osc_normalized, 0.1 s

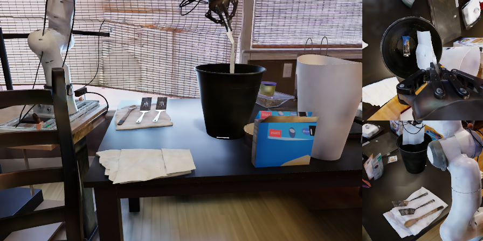R 775 -98 420, 40 -2 -92, 91 -10 40, 9. Camera 743 -1223 430, -13 94 -32, 99 13 0

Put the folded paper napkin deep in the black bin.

[0.002, -0.001, -0.153, 0.007, 0.058, 0.000, 1.00]
